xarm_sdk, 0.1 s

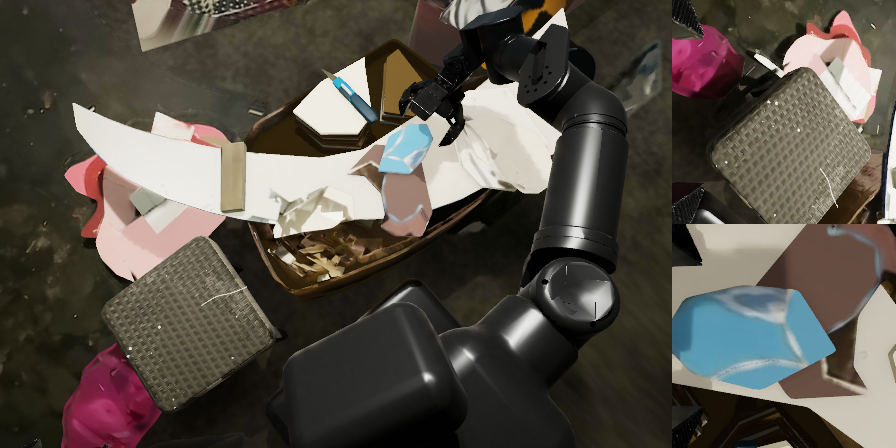R 371 -462 46, -6 34 -94, 99 14 -2, 82. L 310 471 203, 36 -35 -87, -70 -71 -1, 82. Camera 151 -6 1142, 16 -14 -98, -65 -76 0
right.set_servo_cartesian([371.0, -462.3, 45.6, -179.1, -20.3, 97.7])
right.set_gripper_position(850)
left.set_servo_cartesian([309.9, 470.6, 202.9, -179.5, -29.9, -45.0])
left.set_gripper_position(850)

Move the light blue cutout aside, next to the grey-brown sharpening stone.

right.set_servo_cartesian([371.3, -461.4, 38.7, -179.1, -20.4, 97.7])
left.set_servo_cartesian([309.7, 470.8, 202.9, -179.5, -29.8, -45.0])
